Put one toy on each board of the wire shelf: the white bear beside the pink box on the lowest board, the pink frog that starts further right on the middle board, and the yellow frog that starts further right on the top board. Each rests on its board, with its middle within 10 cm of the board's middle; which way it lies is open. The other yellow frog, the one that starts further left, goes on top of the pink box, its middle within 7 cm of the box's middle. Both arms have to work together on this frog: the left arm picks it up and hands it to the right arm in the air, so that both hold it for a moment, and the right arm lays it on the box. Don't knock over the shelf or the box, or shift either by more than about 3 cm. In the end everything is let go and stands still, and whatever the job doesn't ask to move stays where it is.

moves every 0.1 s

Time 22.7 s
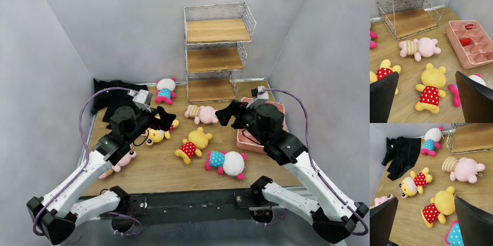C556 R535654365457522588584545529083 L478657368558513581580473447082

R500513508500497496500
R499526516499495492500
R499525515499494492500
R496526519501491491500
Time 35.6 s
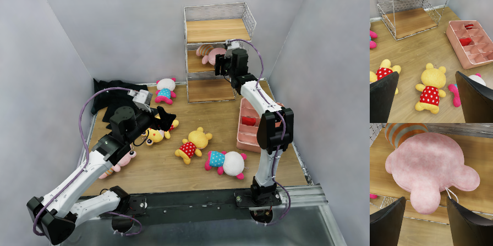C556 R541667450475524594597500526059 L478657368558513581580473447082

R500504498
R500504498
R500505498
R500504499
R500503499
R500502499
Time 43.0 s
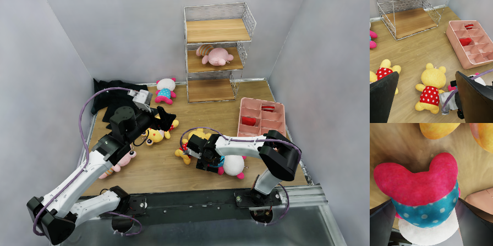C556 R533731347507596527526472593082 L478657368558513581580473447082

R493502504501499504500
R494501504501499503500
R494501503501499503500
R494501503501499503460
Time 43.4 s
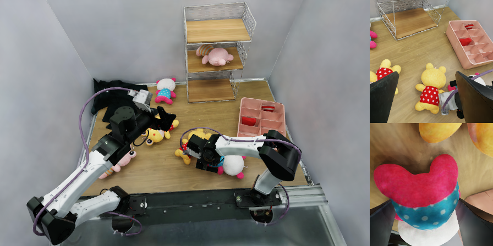C556 R532732347505596528526472592078 L478657368558513581580473447082

R496501502500500503460
R497501501500500502460
R498500500499500501460
R498500499500500501460
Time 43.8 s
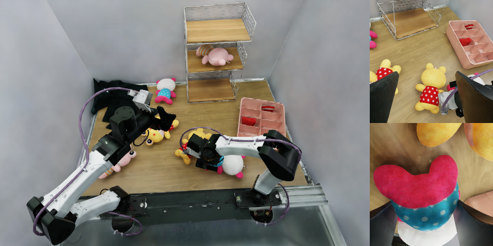C556 R531732348504596528526472592073 L478657368558513581580473447082

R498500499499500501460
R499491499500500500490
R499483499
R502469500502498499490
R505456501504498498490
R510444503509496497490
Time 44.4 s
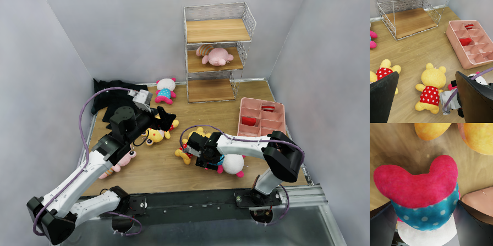C556 R531727348503596528526472592072 L478657368558513581580473447082

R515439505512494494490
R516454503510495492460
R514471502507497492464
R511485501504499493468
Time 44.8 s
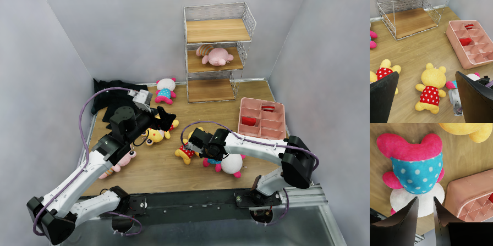C556 R533716349503593536522465591010 L478657368558513581580473447082

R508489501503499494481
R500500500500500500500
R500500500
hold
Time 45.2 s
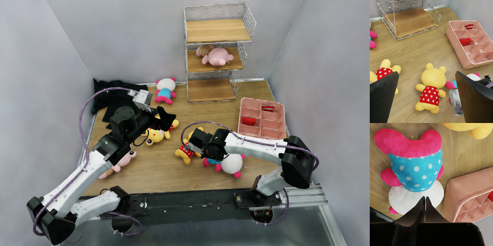C556 R534716349504593536521464591000 L478657368558513581581473447082

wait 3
R493499496498503501500
R488499493496505502500
R485498491495506502500
R484499494495506502540
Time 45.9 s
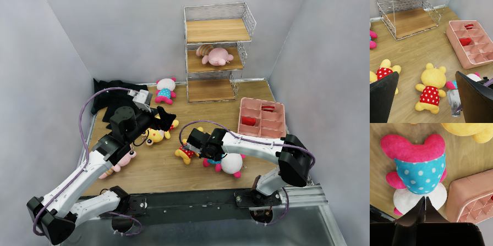C556 R531716348504594533524467591003 L478657368558513581581473447082

R487500497496506502540
R490502500497506501540
R491502501497506501540
R491502502498506501540
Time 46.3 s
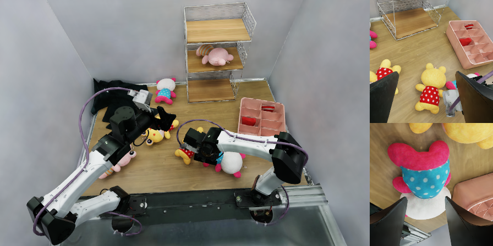C556 R528717348504595531527469591065 L478657368558513581581473447082

R490501503498506501528
R492501503498506501506
R494499502499505501500
R496498501499504501500
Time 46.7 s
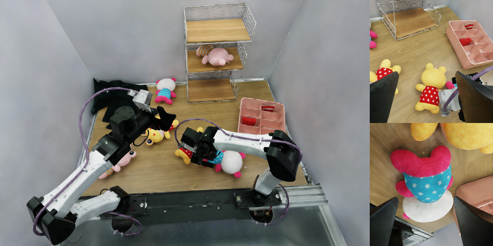C556 R527718348505596529530471591081 L478657368558513581581473447082

R497497500
R498497501
R498497501
R498498501
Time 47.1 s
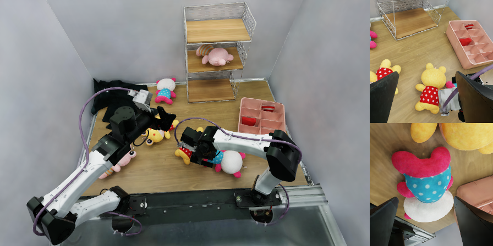C556 R526718348504596529532471590081 L478657368558513581581473447082

R500499500
hold
R502500499
hold
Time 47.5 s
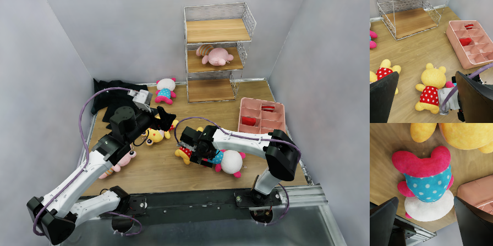C556 R526718348505596528532471590081 L478657368558513581581473447082

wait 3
R504513504
R508527508
R510538510
R511544510
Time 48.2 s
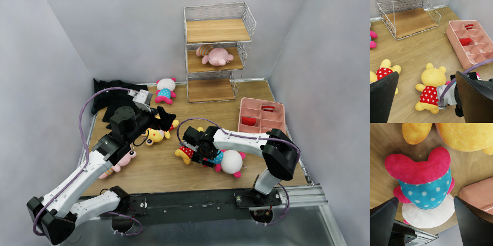C556 R529724350507596528535472589081 L478657368558513581581473447082

R505538509
R501532510501497502500
R499521507501497502500
R499514504501497502500
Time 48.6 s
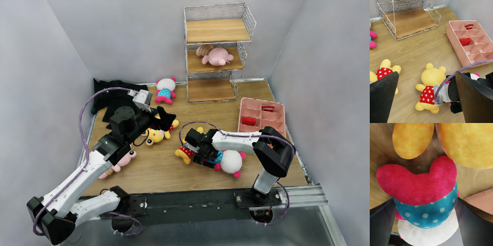C556 R530731352507596527535472589082 L478657368558513581581473447082

R499510502501497501500
R500508500
R500508500
R501508499
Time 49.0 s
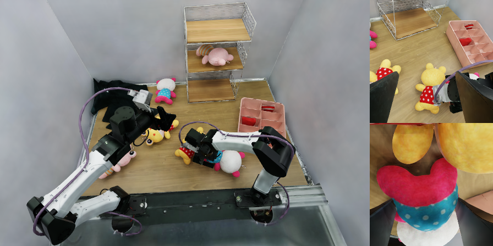C556 R529732353505596528534472590082 L478657368558513581581473447082

R502507499500498500460
R502505498500499500460
R502503498499499500460
R502503498499499500460
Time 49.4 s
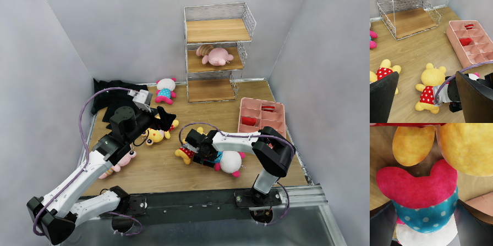C556 R529733353505596529533471590075 L478657368558513581581473447082

R502503498499500499460
R503493498
R504483497500499499490
R511470494502499497490
R518456492504498496490
R527445492508497495490
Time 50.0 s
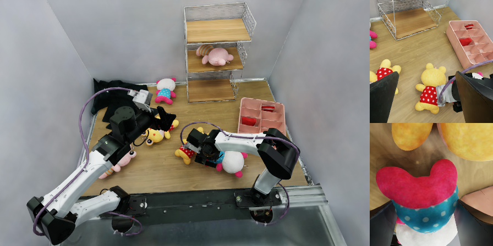C556 R532728352505596529532471590075 L478657368558513581581473447082

R534439494511495493490
R527453497510496493490
R520470498507497492490
R512484500504498493490
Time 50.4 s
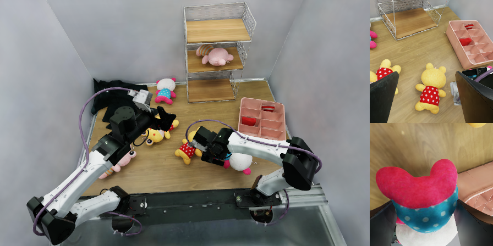C556 R538717350506593536529464589075 L478657368558513581581473447082

R508488501503499494490
R505489502503499496490
R504489502503500496490
R502490502503500497490
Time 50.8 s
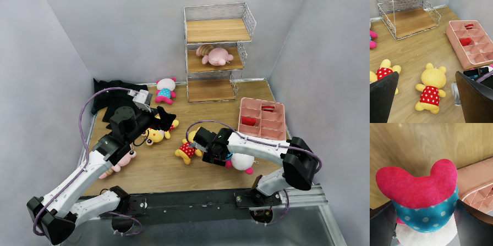C556 R540716350509593537527462588075 L478657368558513581581473447082

R500491503
R500495502
R501498501
hold
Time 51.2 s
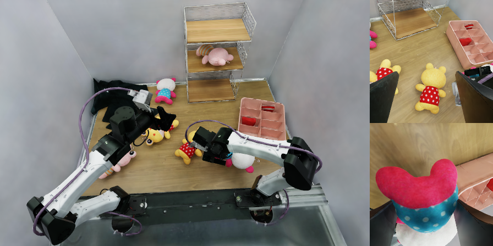C556 R540714351510592539526460588075 L478657368558513581581473447082

hold
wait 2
R496488512502498500490
R492476524504495499490
R490470536506493499490
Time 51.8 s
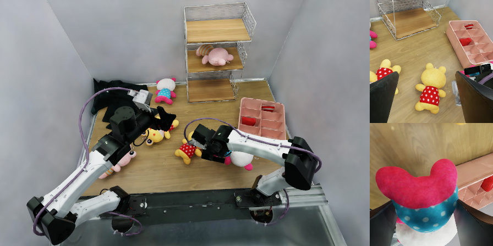C556 R537710354508591541525458587075 L478657368558513581581473447082

R493473542506491497490
R497479542505490495490
R498487531503491495490
R496489535504491497490
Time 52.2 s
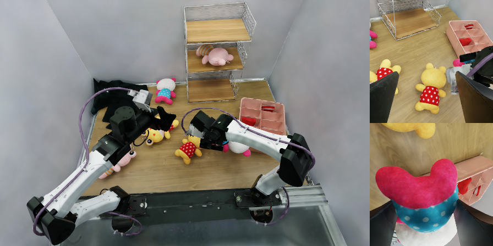C556 R535703365507588546518453587075 L478657368558514581581473447082

R496492540505490498490
R495491549506489499490
R494493541505491500490
R492495542506490501490
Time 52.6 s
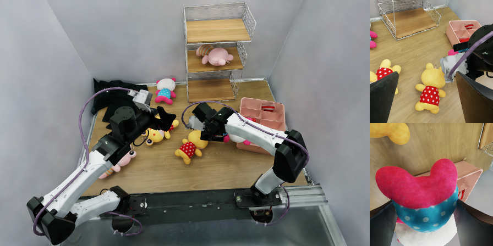C556 R536700376507586550511449585075 L478657368558514581581473447082

R491497544506489502490
R492498551506488503490
R492498544506490504490
R490498545507489504490
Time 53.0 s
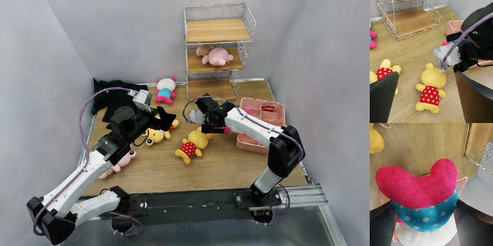C556 R537700387504584554505446584075 L478657368558514581581473447082

R488497546507488504490
R487497553508487504490
R488498545507489505490
R489497546508489505490
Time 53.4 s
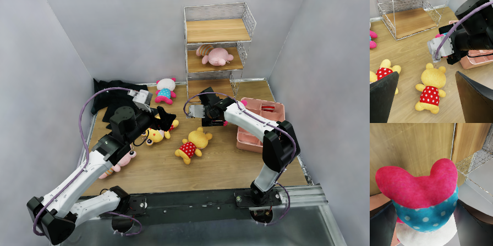C556 R536701399500582557499443582075 L478657368558514581581473447082

R486497548509488505490
R484496556510487505490
R485497546509489505490
R486498547509490505490
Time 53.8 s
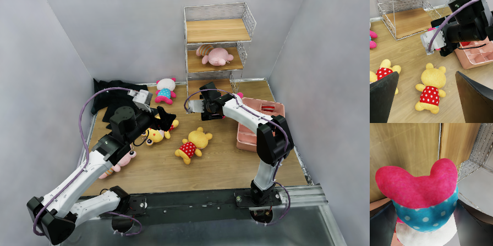C556 R535702410495579561493439579074 L478657368558514581581473447082

R484497548510489505490
R482497556511488505490
R484497546510490505490
R485499546510490505490
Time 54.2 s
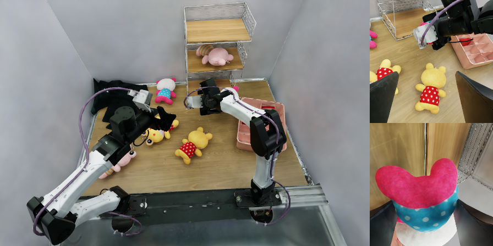C556 R532704422490576564488436575074 L478657368558514581581473447082

R483499547511489506490
R480500554512488506490
R483500545511490506490
R484502544511489506490
